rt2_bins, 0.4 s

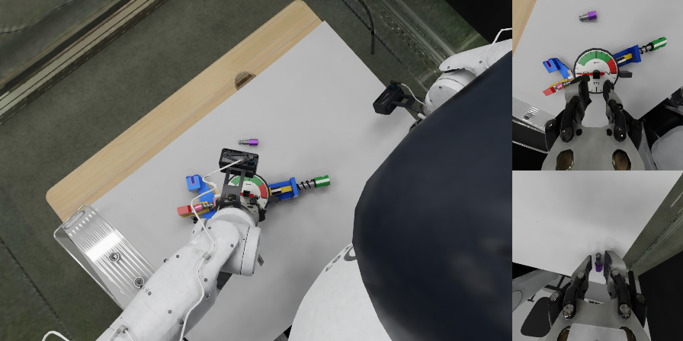R 163 -374 14, -12 15 -98, 17 -97 -17, 21. L 294 30 124, 26 -33 -91, -75 -66 3, 23. Camera 189 84 1082, 14 -12 -98, -63 -78 0

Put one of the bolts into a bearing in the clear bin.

0 128 128 128 128 128 128 255 128 128 128 128 128 128 207
